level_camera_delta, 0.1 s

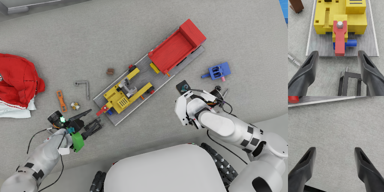R 128 924 78, -25 87 43, 83 -3 55, 39. L -149 946 19, 66 47 58, 65 2 -76, 41. Camera 1023, 1 100 9, 100 -1 0

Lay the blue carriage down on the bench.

R517490497497499495501 L500500500500500500501
